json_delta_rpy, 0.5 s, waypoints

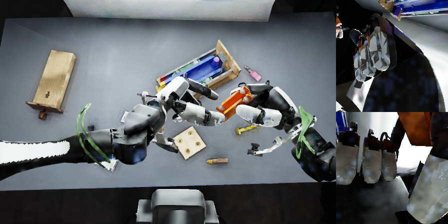R 373 -146 239, 31 75 58, -84 -7 54, 38, tips 38 104 70, 40 41 77, 25 72 4, 39 72 -9, 55 69 -26. L 360 -91 230, 12 -99 11, 86 4 -51, 63, tips 26 -114 72, 31 -28 75, 17 -69 6, 32 -69 -7, 46 -70 -20. Camera 155 8 867, 29 2 -96, 0 -100 -2

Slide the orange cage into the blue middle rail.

{"right": {"position": {"x": 0.2, "y": 0.1, "z": 0.1}, "rotation": {"roll": 0.1, "pitch": -0.1, "yaw": 0.0}, "grip": 0.00, "thumb": {"thumb_x": 0.0, "thumb_y": 0.1, "thumb_z": 0.0}, "index": {"index_x": 0.0, "index_y": -0.1, "index_z": 0.0}}, "left": {"position": {"x": 1.7, "y": -2.6, "z": -4.2}, "rotation": {"roll": 0.1, "pitch": 0.2, "yaw": 0.3}, "grip": 0.61, "thumb": {"thumb_x": -0.1, "thumb_y": -0.4, "thumb_z": 0.0}, "index": {"index_x": 0.0, "index_y": 0.4, "index_z": 0.1}}}
